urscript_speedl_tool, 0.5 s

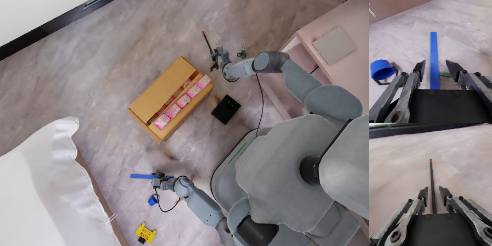R 206 1258 699, -29 57 77, 93 -1 36, 30. L -211 1230 -200, -70 72 4, 5 0 100, 51. Camera 1285, 0 99 13, 100 0 0

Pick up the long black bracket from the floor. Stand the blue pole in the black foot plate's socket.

speedl(in_tool([-0.016, 0.001, -0.001, 0.00, -0.04, 0.01]), a=5) # right
rq_move(180) # right
speedl(in_tool([-0.010, -0.003, 0.054, 0.00, 0.00, 0.00]), a=5) # left
rq_move(128) # left
